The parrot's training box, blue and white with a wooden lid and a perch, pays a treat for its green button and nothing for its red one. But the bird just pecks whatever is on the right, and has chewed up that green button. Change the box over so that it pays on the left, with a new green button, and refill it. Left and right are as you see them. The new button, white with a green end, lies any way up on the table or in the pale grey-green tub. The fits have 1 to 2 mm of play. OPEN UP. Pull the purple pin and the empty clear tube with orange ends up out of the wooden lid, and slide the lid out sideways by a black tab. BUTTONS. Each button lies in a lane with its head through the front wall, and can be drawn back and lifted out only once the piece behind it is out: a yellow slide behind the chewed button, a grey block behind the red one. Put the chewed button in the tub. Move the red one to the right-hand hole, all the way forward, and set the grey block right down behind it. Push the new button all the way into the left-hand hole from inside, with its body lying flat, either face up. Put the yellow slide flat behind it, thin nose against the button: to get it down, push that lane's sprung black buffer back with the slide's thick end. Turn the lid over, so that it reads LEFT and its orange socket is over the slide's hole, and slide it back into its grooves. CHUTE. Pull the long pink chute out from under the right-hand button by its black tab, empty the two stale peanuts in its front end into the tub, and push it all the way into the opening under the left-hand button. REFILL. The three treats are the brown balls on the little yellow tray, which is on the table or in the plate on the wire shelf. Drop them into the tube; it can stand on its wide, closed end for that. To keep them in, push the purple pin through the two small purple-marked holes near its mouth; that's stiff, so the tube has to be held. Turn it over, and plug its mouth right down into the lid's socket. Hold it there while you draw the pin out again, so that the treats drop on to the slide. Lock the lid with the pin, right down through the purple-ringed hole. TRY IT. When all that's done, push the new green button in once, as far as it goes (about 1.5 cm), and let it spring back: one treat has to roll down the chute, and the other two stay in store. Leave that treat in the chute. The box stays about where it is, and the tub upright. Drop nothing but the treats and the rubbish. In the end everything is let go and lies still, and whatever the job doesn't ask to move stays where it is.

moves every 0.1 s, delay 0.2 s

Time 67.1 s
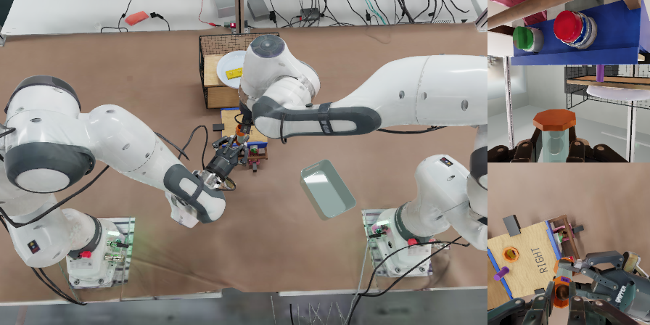C566 R500702369486599501476498403017e607599308 L499719375553500585415500553027e415610314

R490494505503499503490e495501495
R493496503e495501495
R496498501
R497499501
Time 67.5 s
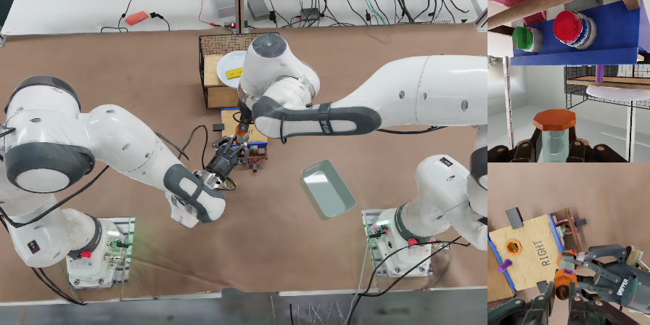C566 R498700371483599503477499403017e607599308 L499719375553500585415500553027e415610314

R498500501
R499499502
R499498502
R500498501
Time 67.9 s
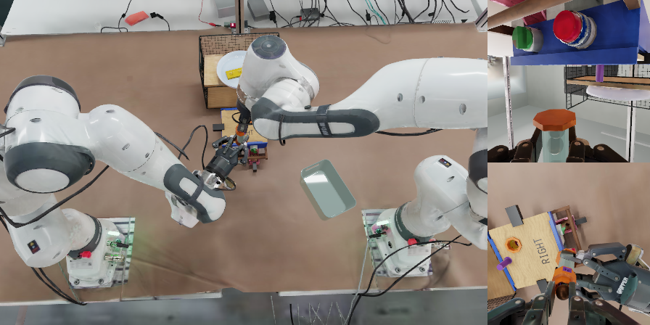C566 R497701370483598504477500403017e607599307 L499719375553500585415500553027e415610314

hold
hold
hold
hold
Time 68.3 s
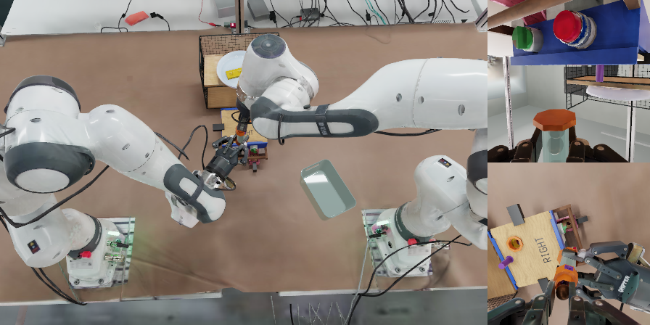C566 R497700371482598504477500403017e606599307 L499719375553500585415500553027e415610314

R501500499500500499515
R501500499500500499515
R501500499500500499515
R501500500500500499508
hold
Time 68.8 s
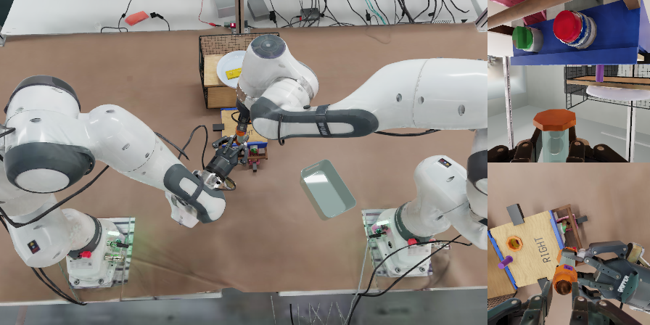C566 R497700371482598504477500403028e606599307 L499719375553500585415500553027e415610314

hold
hold
hold
hold
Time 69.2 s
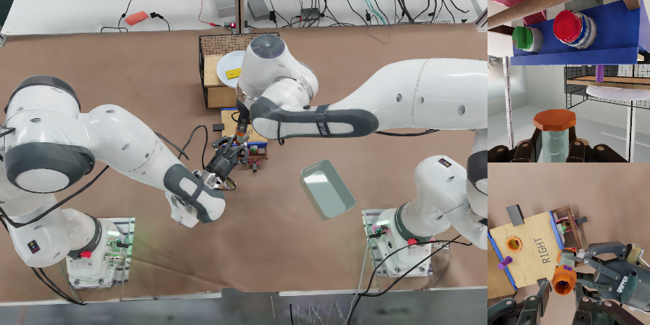C566 R497700371483598504477500403032e606599307 L499719375553500585415500553027e415610314

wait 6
R501485502
R502470504
R502457506
R502463502
R505471510499504504500
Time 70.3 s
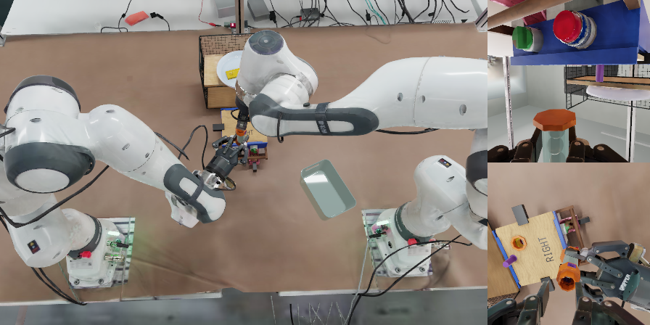C566 R497697373484599506477502403032e606599307 L499719375553500585415500553027e415610314

R510481521500507506500
R514486532501509507500
R514492538502511508506
R512496541503512510506
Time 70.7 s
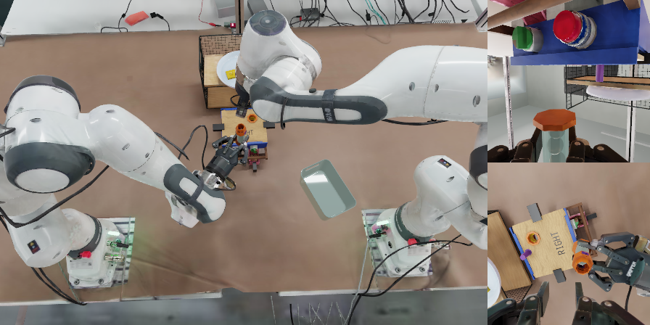C566 R498688379484598508473503404032e608599308 L499719375553500585415500553027e415610314

R510502541504512510506
R505506525502509508500
R503519520502509509500
R501528521503511509500e479506485
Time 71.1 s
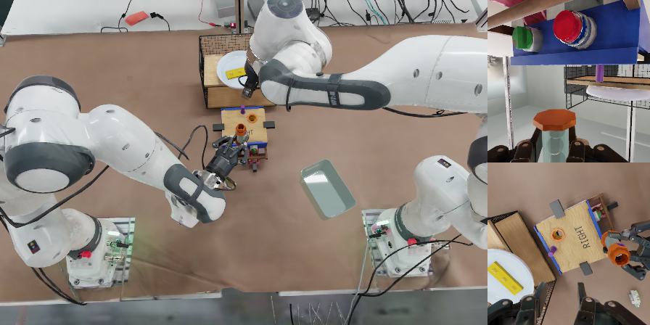C566 R502686393479597514463505407038e609598310 L499719375553500585415500553027e415610314

R503537528504513510500e469510481
R505546527506513508505
R505551522508513507505
R504555516508513507500
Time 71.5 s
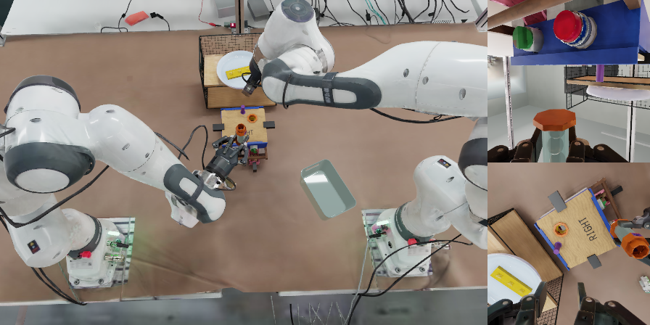C566 R503691399471594516453500412038e606599308 L499719375553500585415500553027e415610314

R504542510506509506500e469515485
R504542508505508506500e470515488
R503540509505509507500
R503541509505510508500
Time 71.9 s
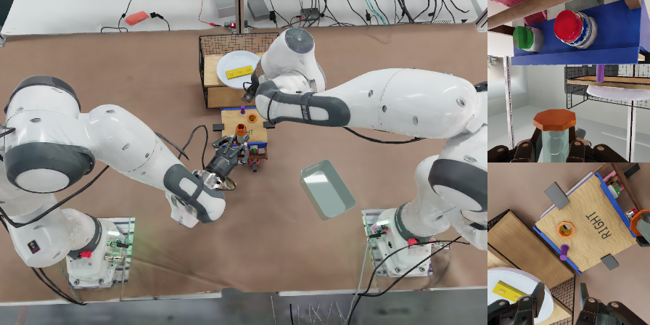C566 R503705403467591525443501418042e596604303 L499719375553500585415500553027e415610314

R505537508504508506500
R505531509503505504500e482512504
R503523509502503502500e484511504
R501518509502502502500
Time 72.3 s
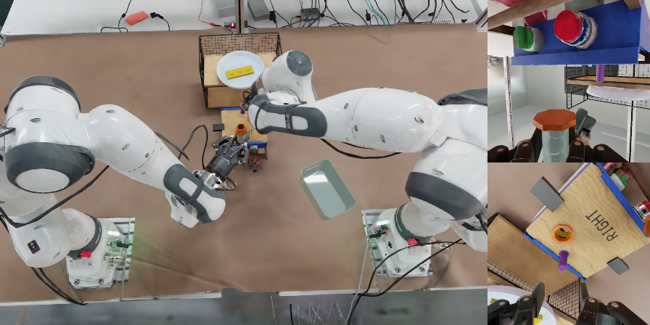C566 R502716405463588530436500423042e588608302 L499719375553500585415500553027e415610314

R498514510502502502500
R497511510502501502500
R498509510502501501500
R499508510503501501500
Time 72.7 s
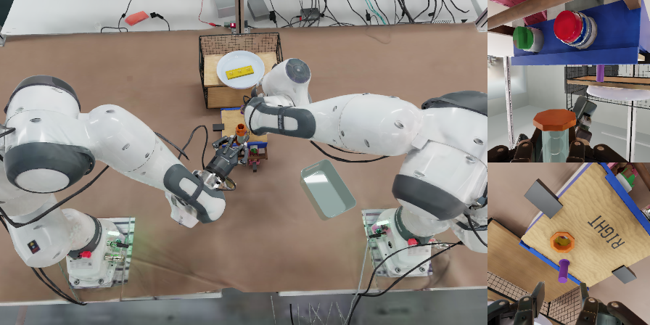C566 R501722405463588530435499424042e584611303 L499719375553500585415500553027e415610314

R499508509503501501500
R499509508503501501500
R500507508502502501500
R501504508502502501500
